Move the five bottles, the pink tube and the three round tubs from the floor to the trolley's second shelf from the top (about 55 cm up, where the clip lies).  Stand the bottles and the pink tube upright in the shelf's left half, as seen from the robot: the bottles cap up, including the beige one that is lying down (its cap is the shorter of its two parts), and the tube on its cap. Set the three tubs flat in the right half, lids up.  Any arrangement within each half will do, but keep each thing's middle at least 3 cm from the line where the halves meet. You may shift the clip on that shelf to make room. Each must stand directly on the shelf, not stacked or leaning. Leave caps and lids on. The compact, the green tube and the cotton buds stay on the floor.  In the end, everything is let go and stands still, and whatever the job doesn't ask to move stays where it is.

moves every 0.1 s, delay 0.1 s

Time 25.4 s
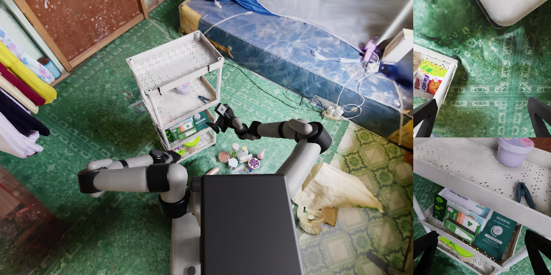C563 R505730395423539550548483586089e582651326 L450786348497600501446499416089e410674297

R518521496507486490500
R515519496508486490500e515515501
R513522494508486489500e518518501
R519525496507488489500
R523529496506489487500
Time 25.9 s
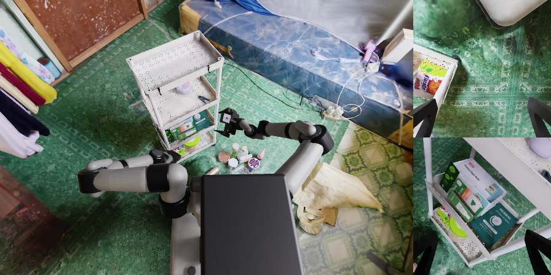C563 R513740392420547536519463591089e586656327 L450786348497600501446499416089e410674297

R518526495507487488500e508513503
R511525496508487489500e509516504
R513526499509489489500
R519529500509490487500
R517528500509490486500
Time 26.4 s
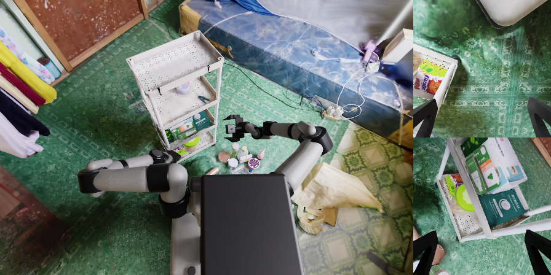C563 R523753390425560526488449585089e589662329 L450786348497600501446499416089e410674297

R514528498508489487500e505513504
R513528497508488487500e508515503
R517530497507490487493
R519532497507490486493
R516532500509490486491
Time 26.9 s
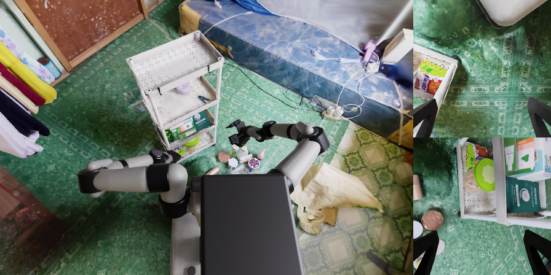C563 R531768388436574521458444571084e589666332 L450786348497600501446499416089e410674297

R511530501510489487495e503516506
R511532501510490487491e506519504
R514534501509492487494
R514536499509492486491
R509533502510491487494
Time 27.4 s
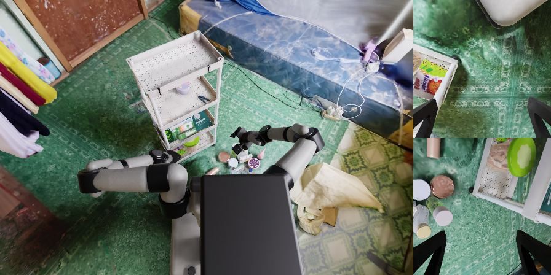C563 R540784388453585525432447551070e588673335 L450786348497600501446499416089e410674297

R505531504511492487491e502522505
R507533504512492487494e505526503
R509535499511494487491
R511537497511495486494
R506534500512495486492
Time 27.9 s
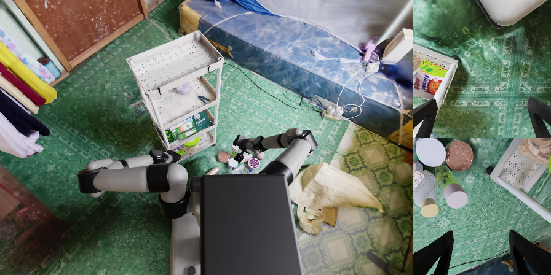C563 R546801390470587539415458530055e587684338 L450786348497600501446499416089e410674297

R504532501513496487495e499533502
R505531499513497487495e501536499
R507531496513499488500
R509530494513500487500
R502527496514500488500
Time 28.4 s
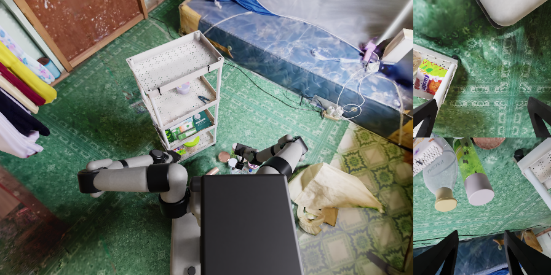C563 R552816391489580559405474517046e585699339 L450786348497600501446499416089e410674297

R499523495515501489500e492542493
R500521494515502490500e494543489
R501515492508502495500
R504513492508503494500
R504508498512503493500
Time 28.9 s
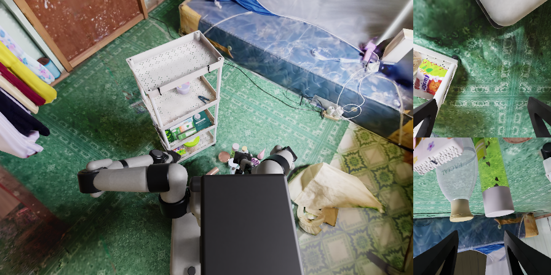C563 R554825389503565576402488515046e581717336 L450786348497600501446499416089e410674297

R498509496509502495500e493527489
R496510492507502496500e496525487
R503506495509503495500
R507506495508503494500
R499506495507502496500
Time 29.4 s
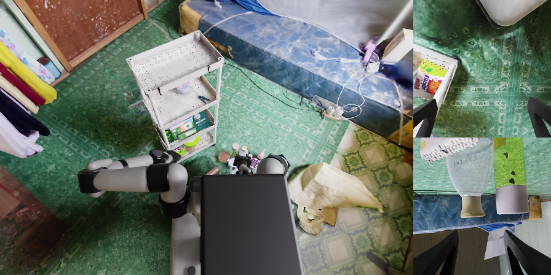C563 R558828388514549586402496518046e577728331 L450786348497600501446499416089e410674297

R495503496509502497500
R499502495510503496500e490523485
R499503495508503496500e492521485
R501504495504503498500
R501502497
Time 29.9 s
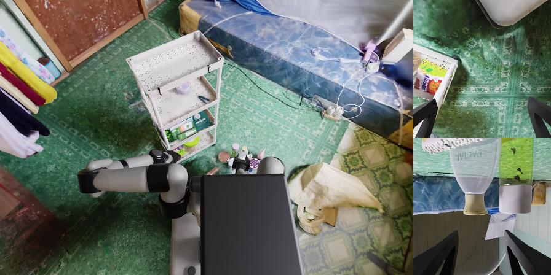C563 R557829386520535591402500521046e572736326 L450786348497600501446499416089e410674297

hold
R498498502
R498498502
R498499502
R499499502
hold
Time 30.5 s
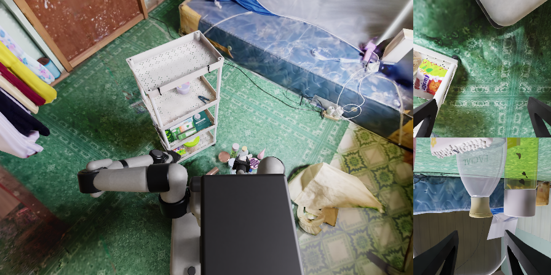C563 R558829385521535591403500523046e571738325 L450786348497600501446499416089e410674297

hold
hold
R503504511500501501500
R507508522500503501500
R505507515
R503507510
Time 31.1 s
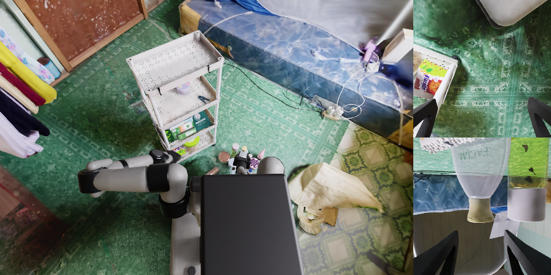C563 R560830392523533591403499525046e569739326 L450786348497600501446499416089e410674297

R503511510498501500500
R504507509
R501506508
R502506509
R503505507
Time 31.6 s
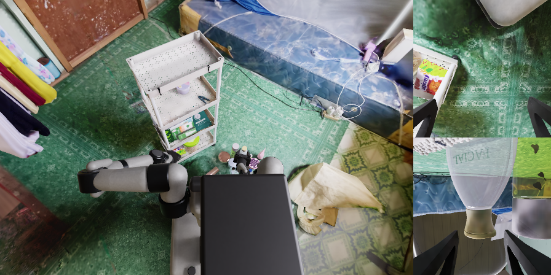C563 R561832398524534591404499526046e565741326 L450786348497600501446499416089e410674297

R501506504
R501506503
R501506503
R501505502
R500504502
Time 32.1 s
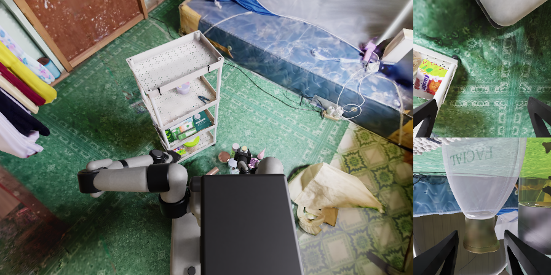C563 R562833401525533591404499526046e561743326 L450786348497600501446499416089e410674297

R500504503
R500503504500499500500
R499502502
R496503498
R496503498
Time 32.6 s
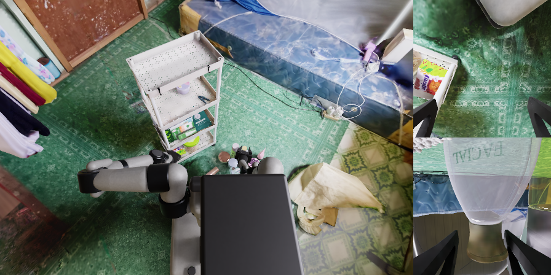C563 R564834403526533591404500527046e558743326 L450786348497600501446499416089e410674297

R497503498
R498502498
R498502498
hold
R502501500
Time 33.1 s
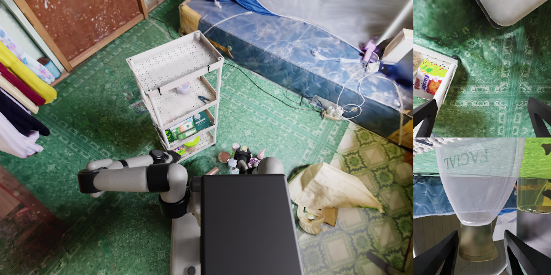C563 R562834402524534591403499526046e557743326 L450786348497600501446499416089e410674297

R502500500
hold
hold
hold
hold
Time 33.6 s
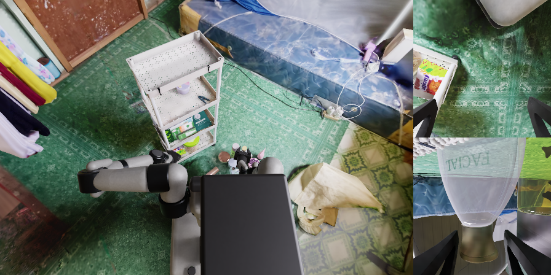C563 R562835402524534591403499526046e558743326 L450786348497600501446499416089e410674297

R507498502501502499489
R513495503501504499489
R509496503501503499484
R502498501501501500490
R502498501500501500493
R499499501500500500493
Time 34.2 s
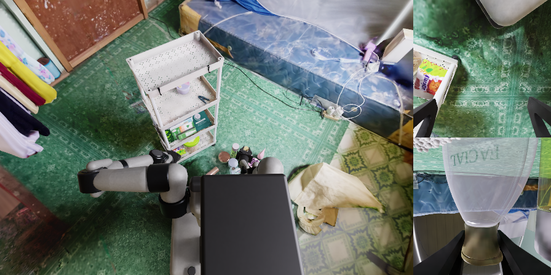C563 R565834403527533590404501528031e558743326 L450786348497600501446499416089e410674297

R500498502501501500493
R503496503501501500469
R499495503
R500492504
R507489505
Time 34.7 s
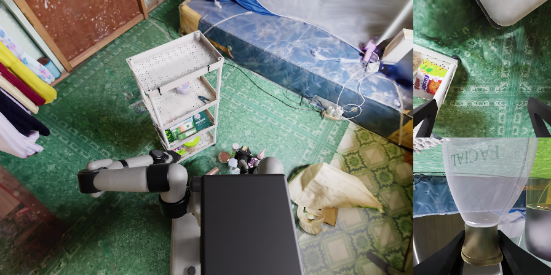C563 R563833403526534591404499527031e560742326 L450786348497600501446499416089e410674297

R510488505
R509488505
R508486507
R509485508501500499490
R509483510501497498490
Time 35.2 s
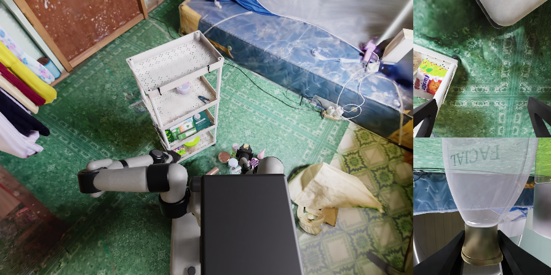C563 R565828405525533591404500527031e566738329 L450786348497600501446499416089e410674297

R509482510501494498490
R510480510500493498490
R510478511500492497490
R508473513501491497490
R507469513501490497490
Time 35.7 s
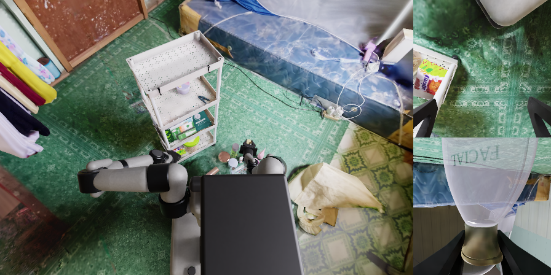C563 R568819410517532593401502517031e575729332 L450786348497600501446499416089e410674297

R504465513501489497490
R503461513501488497490
R498457511501488498490e525462502
R494455509501488499490e524460500
R491456507501489500490
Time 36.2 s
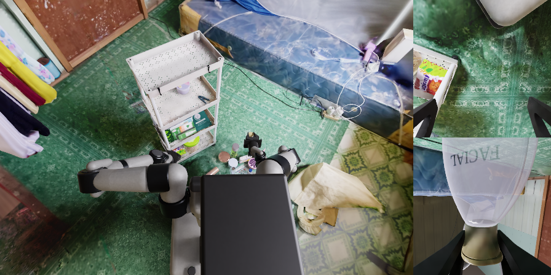C563 R567802414499531595400505497031e585713335 L450786348497600501446499416089e410674297

R488457505500489500490
R481457502500489501490
R477455501501488502490
R472451499501487502490e515463490
R469449497501487501490e516462486
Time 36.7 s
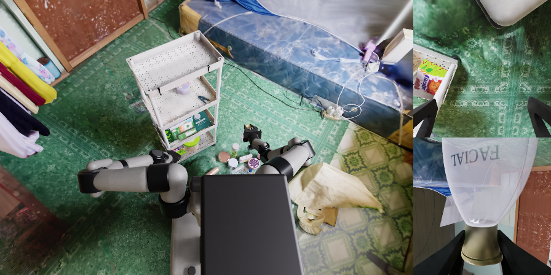C563 R557781415479531593403502477031e592695335 L450786348497600501446499416089e410674297

R469447494501488502490
R469447493501488502490
R466448491502488502490
R466450489502489502490e508472483
R465452487501489502490e509475481
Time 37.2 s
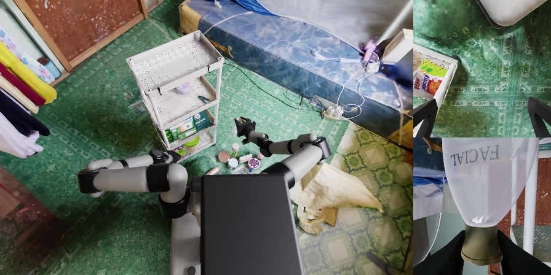C563 R540756410458529586410498457031e596677329 L450786348497600501446499416089e410674297

R466452486502489502490
R466452485503489502490
R464451484503489503490
R464453482503490502490
R465453482503490502490
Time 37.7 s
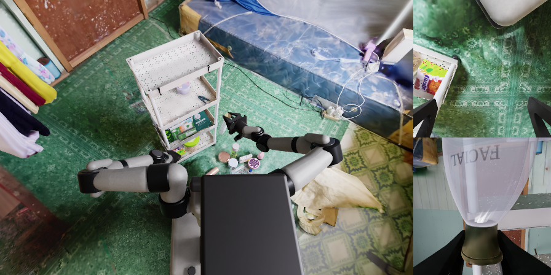C563 R521733401441525577420496439031e598666322 L450786348497600501446499416089e410674297

R464452481503490503490e504486484
R464452480503491503490e505489485
R466456478503491502490
R467458476503491502490
R465454477505491503490
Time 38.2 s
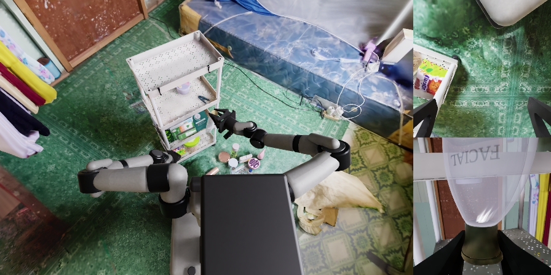C563 R503711390428519566432496427031e599658315 L450786348497600501446499416089e410674297

R464454475505491502490
R466458475504491502490
R466458475504491502490e497491496
R472466478503493502490e498493497
R477472481502494502490
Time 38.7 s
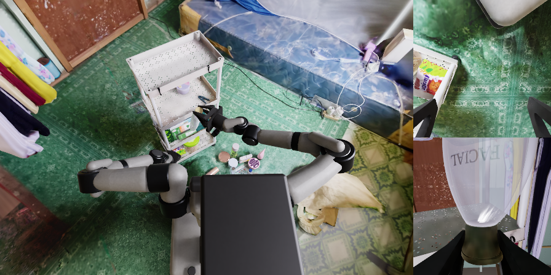C563 R486689377417510556444500417031e597652312 L450786348497600501446499416089e410674297

R489486490
R495493496
R498501497
R499502498
R499502498
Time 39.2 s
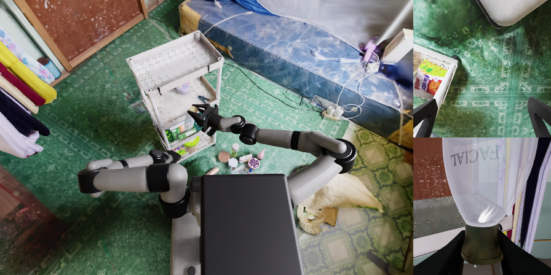C563 R483683374416508553447501415031e596650312 L450786348497600501446499416089e410674297

R499501498
R499501498
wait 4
R494501510499503499490
R489502521499506499490
R482500529500508499490
R478501529499507500490
R483502518499504500490
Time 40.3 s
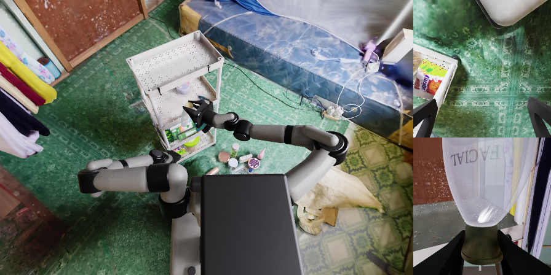C563 R477684381419510558442500419031e592650319 L450786348497600501446499416089e410674297

R483502518500505500490
R481500526500507500490
R481498522500506500490
R480500520500505500490
R478501525500507500490
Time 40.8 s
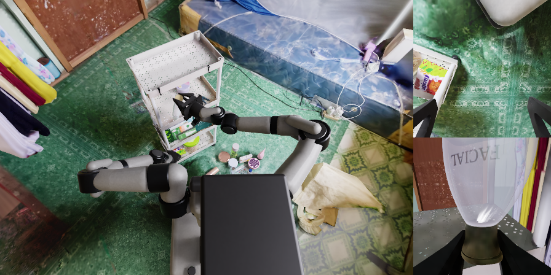C563 R467684390424511564436500423031e582652330 L450786348497600501446499416089e410674297

R478501526500507501490
R478503521500505500490e481515522
R481506520499505499490e482516520
R483506521499506500490
R482509520499505499490
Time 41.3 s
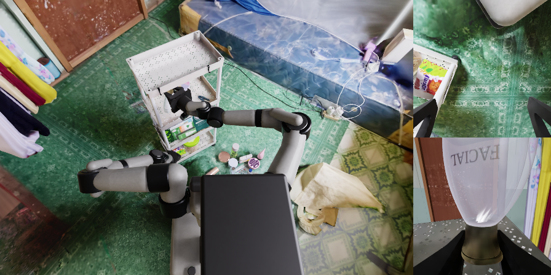C563 R456686401430512571429498430031e572657339 L450786348497600501446499416089e410674297

R480507519499505498490
R480509520498505497490
R480509521496505498490
R482509520496504498490
R485508517497504497490
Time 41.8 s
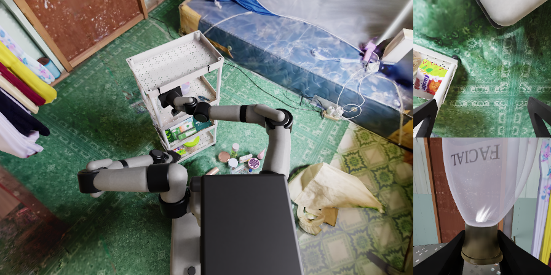C563 R446690410436518575424499435031e560661345 L450786348497600501446499416089e410674297

R490506512498503498490
R491504509498502499490e490509506
R493504510497501499490e492509506
R495505510498502499490
R496504508498501499490
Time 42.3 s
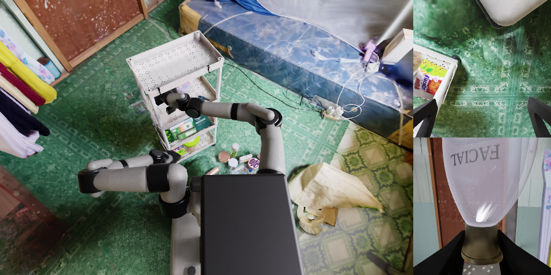C563 R440694414438524575423499437031e553665348 L450786348497600501446499416089e410674297

R496501504
R497500505499500499490
R498503506498501499490
R498503506498501499490
R498503504498500498490
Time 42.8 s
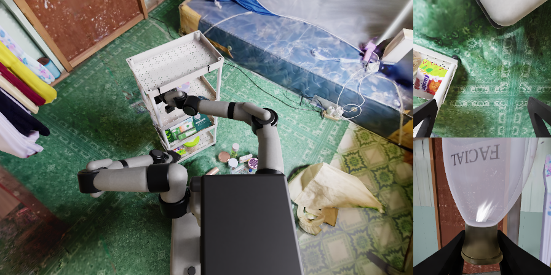C563 R438696416439527575422500437031e550665348 L450786348497600501446499416089e410674297

R499502504
R500501503
R501502502
R502502502
R502502502
R501501501
R501501501
R501501501
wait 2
R501500501500500500524
R501500501500500500524
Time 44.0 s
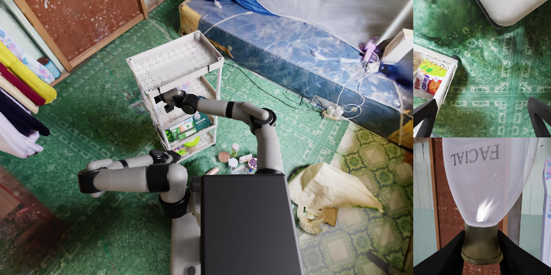C563 R437696417440529574423500437032e549665348 L450786348497600501446499416089e410674297

R501500501500500500521
R500500500500500501504
hold
hold
R499498499
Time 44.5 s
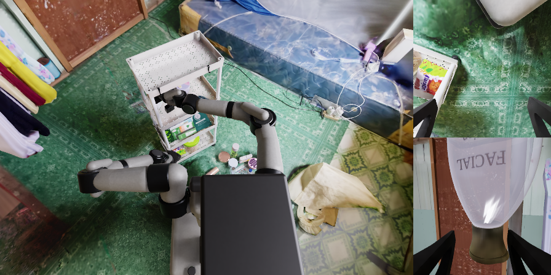C563 R438697417440530574422500437053e549666348 L450786348497600501446499416089e410674297

hold
hold
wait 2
R509498495501501499500
R518495490502503499500
R522496488501504499500
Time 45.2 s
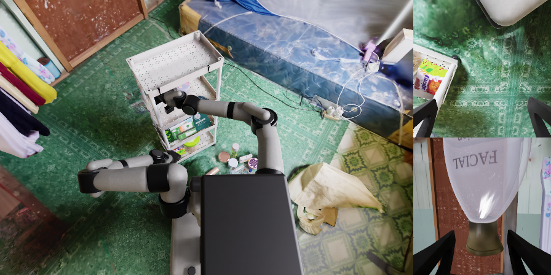C563 R439696415439529574423500436053e551665348 L450786348497600501446499416089e410674297

R521496487
R519497485502498500500
R519497485503494501500
R525499485504493502500
R529499483504493503500e538504490
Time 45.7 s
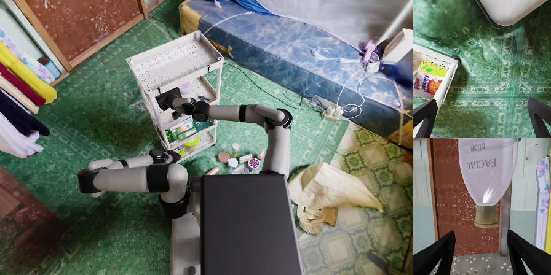C563 R448695406436526572425500434053e562662345 L450786348497600501446499416089e410674297

R531501480504492503500e540506488
R533502481503493504500
R532504483502493503500
R530503481503493503500
R530500480504493504500
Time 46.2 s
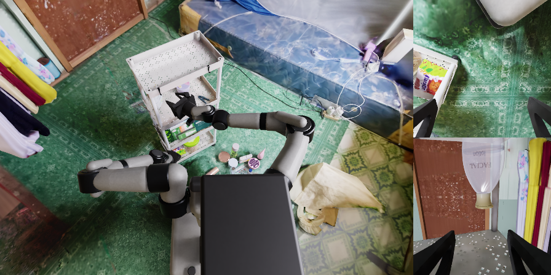C563 R462695396425518564435500424053e580663338 L450786348497600501446499416089e410674297

R530502478503492504500
R530501480503493503500e530507478
R530502480503493503500e528507477
R532509487500501503500
R535516495497510503500
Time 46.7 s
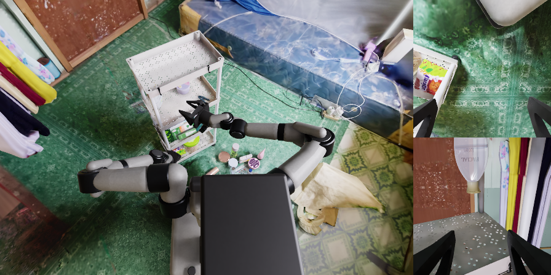C563 R476695385416509554446499416053e593664329 L450786348497600501446499416089e410674297

R522512498498509502500
R520515501498507501500
R524520500497508502500
R528529499494510501500
R527528502495510501500
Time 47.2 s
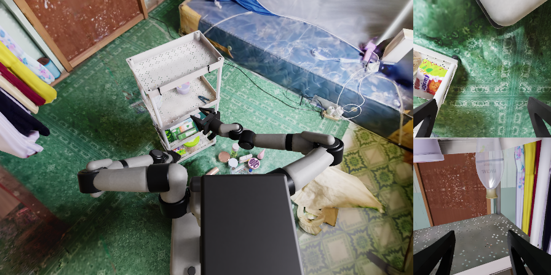C563 R488704383424510564435492424053e600666322 L450786348497600501446499416089e410674297

R525526504496510501500
R526530505495510500500
R519522504496507500500
R520523505497507500500
R522527505497509500500
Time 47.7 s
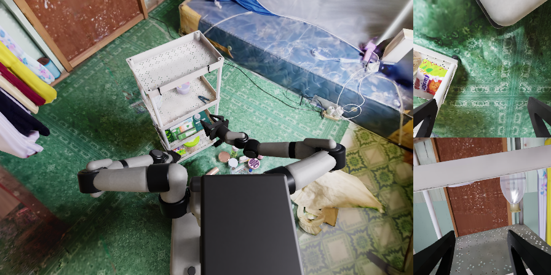C563 R498716384433514573425485435053e603670320 L450786348497600501446499416089e410674297

R525536504495510499500
R517524503496506499500
R517522504497506499500
R521527505496508500500e499506503
R525536504495510499500e499510504
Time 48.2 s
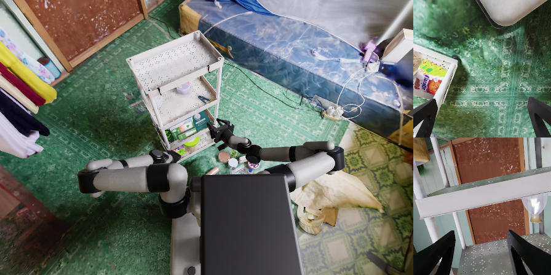C563 R507728387443519580418481446053e604675320 L450786348497600501446499416089e410674297

R514524502497506499500
R513521503497506500500
R518527503497507499500
R523534503496509499500
R515525501496506499500
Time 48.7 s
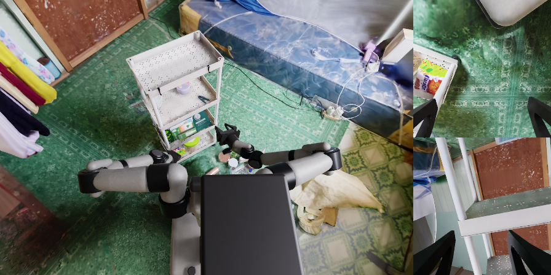C563 R517742389455525586411478459053e604679321 L450786348497600501446499416089e410674297

R514524501497506499495
R518528502497508499495
R523535502496509498500
R515524500497506499500
R514523500497506499500
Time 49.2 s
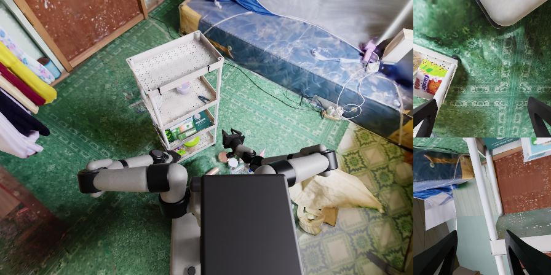C563 R526755390467530589406478473048e604686322 L450786348497600501446499416089e410674297

R517527501497508499500
R522534501496509498500
R515524501498507499500
R515523501498507499492
R518527502497508499492
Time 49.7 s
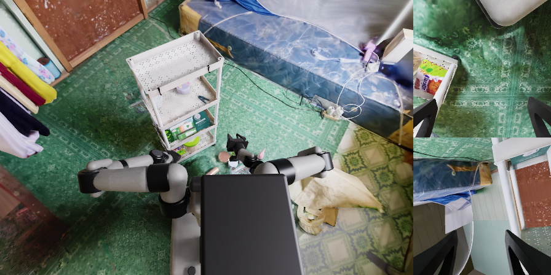C563 R535768391478535591404478486046e604693323 L450786348497600501446499416089e410674297

R521532501497509498495
R515524500497507499500
R514524499497508499500
R519527500498510498500
R523533500497510498500
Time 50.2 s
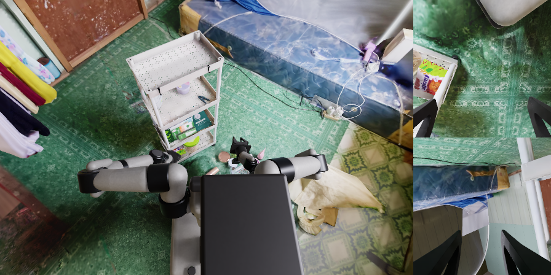C563 R543780392492539592402480500040e603700323 L450786348497600501446499416089e410674297

R515526497497507499500
R514524499498508499493
R518527500498510498493
R522532499497511498500
R516525496497507499500
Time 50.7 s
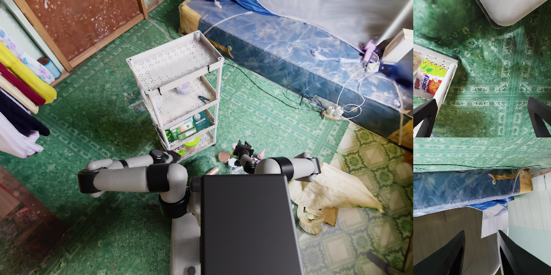C563 R553793392507542591403483515033e600710324 L450786348497600501446499416089e410674297

R516525497497508498500
R519528498497510498500
R522532497497512498500
R515525495497509498500
R515524495497509498500
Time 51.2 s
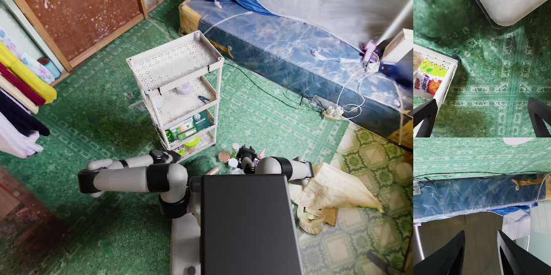C563 R562806391522545586406487531033e597719323 L450786348497600501446499416089e410674297

R519527497498511498500
R524531497498513497500
R514525493497509498500
R513523494497510498500
R518524497498512497500
